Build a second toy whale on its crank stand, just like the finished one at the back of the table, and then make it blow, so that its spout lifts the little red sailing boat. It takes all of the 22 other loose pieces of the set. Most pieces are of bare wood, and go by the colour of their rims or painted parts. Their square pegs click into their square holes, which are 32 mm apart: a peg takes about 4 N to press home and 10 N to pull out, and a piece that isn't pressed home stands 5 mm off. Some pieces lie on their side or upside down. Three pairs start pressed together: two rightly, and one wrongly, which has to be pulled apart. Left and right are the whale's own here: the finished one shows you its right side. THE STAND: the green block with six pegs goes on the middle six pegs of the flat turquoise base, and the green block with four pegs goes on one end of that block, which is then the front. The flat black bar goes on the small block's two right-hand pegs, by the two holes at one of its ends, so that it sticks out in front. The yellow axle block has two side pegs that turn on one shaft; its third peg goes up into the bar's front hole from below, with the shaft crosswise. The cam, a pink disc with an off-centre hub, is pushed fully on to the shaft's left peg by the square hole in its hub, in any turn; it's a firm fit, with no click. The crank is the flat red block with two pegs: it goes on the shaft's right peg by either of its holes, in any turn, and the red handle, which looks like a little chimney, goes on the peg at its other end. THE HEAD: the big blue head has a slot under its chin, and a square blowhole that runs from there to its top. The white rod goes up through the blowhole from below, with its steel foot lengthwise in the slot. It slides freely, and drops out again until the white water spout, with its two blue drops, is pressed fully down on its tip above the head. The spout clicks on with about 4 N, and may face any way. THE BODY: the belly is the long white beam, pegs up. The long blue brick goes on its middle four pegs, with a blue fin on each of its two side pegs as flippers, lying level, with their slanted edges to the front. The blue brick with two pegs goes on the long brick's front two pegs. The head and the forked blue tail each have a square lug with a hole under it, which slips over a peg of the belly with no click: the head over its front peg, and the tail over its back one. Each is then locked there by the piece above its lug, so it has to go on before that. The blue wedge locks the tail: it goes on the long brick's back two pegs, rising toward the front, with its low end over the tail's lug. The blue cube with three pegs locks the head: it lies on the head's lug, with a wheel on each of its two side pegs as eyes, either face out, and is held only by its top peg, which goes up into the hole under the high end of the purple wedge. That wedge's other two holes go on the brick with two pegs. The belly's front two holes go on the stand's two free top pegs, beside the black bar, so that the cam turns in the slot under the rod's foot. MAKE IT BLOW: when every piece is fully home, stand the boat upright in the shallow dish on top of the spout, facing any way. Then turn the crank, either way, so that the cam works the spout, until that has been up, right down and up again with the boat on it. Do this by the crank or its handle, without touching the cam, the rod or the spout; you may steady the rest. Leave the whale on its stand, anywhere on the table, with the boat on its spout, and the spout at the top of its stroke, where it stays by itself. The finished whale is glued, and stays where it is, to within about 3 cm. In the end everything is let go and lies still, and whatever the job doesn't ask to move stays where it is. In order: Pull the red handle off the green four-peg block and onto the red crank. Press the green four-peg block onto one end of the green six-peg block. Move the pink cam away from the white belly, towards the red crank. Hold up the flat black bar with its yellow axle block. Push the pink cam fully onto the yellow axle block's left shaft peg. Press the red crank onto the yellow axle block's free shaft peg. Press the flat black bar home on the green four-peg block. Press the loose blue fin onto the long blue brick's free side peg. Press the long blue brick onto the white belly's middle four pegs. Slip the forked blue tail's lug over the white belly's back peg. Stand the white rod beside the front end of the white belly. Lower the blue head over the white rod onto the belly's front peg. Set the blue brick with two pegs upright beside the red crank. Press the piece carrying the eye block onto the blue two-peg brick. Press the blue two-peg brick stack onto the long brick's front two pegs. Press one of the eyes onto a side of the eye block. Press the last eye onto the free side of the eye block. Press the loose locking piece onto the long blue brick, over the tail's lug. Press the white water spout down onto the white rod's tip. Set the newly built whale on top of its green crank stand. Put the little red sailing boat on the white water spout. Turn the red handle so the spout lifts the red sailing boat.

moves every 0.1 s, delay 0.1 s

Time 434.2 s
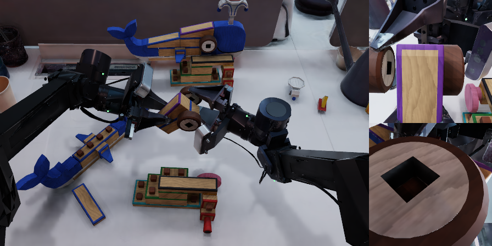C550 R504630377415495552503400495051 L494633368596528497496504400031

R499499497
R500500498
R500500498
R500498498
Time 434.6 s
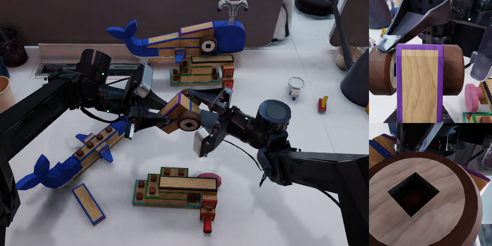C550 R504630376415495552503400496051 L494633368596528497496504400031

R501498498
R501499498
R501499498
R500500497
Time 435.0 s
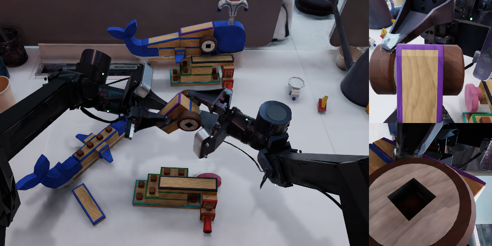C550 R504630375415495552503400496051 L494633368596528497496504400031

R500501497
R500501497
hold
hold
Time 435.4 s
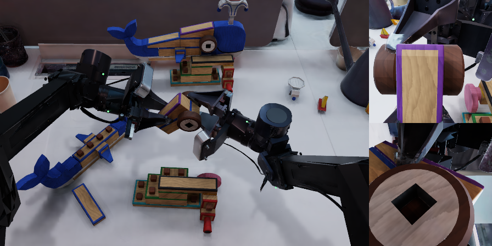C550 R504630374415495553503400495051 L494633368596528497496504400031

hold
hold
R494502491499497500490 L496501505502498502490
R489503482498493499490 L493502511503496503490
R483503477499489499490 L490504516504495504490
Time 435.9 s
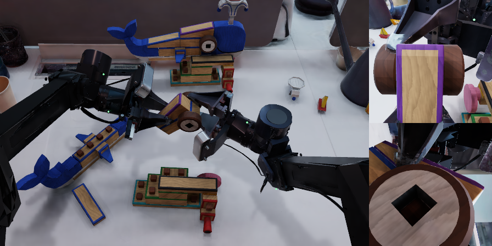C550 R504630373416495554503400496051 L495633367596528496495503400031

R477504473499485499490 L488505521506493505490
R475505472499484499490 L486506522507492506490
R474505470499482499490 L485506524508491507490
R474505470499482499490 L486506524508491507490
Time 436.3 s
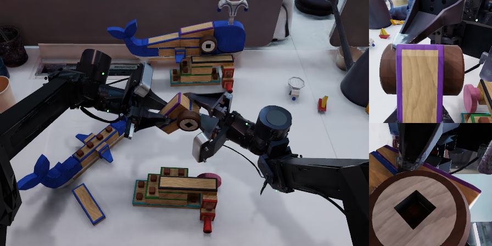C550 R504630373416495554503400496051 L494633368596528496495502400031

R475505470499482499490 L486506523508491507490
R482504478499486499490 L491505516506494505490
R488503485499490499490 L495503510504496504490
R491502488499492500490 L497502507504497503490
R495502492500494500490 L499502504503498502490
R498501496500496500490 L501501501502500502490
R500499499500498500490 L503499499502500501490
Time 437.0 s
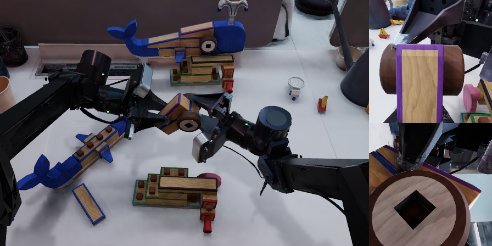C550 R504630373416496554503400496051 L494633368596528496495502400031

R502499501500500500490 L503499498501501501490
R503499503500501500490 L503499497501501500490
R505499506501502500490 L504498495500502499490
R506499506500503500490 L504498494
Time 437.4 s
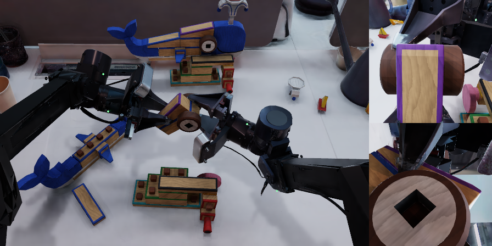C550 R504630372415496553503400497051 L494633367596528496495502400031

R503499504500502500490 L503498497501501500490
R501499502500501500490 L501499499
R501499502 L501498499
R502499503 L501498499
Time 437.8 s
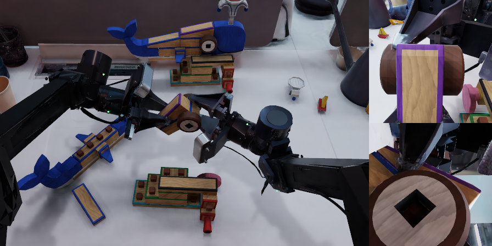C550 R504630372415496553503400497051 L495633367596528496495502400031

R502499503 L501499498
R502500503 L501499498
R502500503 L501499499
R502500503 L501499499
R502500503 L502499498
R502500503 L501499499
R501500502
R501500502
R502500502
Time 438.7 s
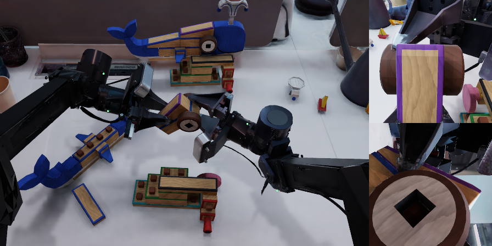C550 R504630372415496553503400496051 L494633367596528496495503400031

R501500502
R501500502
R501500502
R501501502
R501501502
R501500501
R501500501
R501501502500501500514
R501500502500501500510
R501500500500500500505
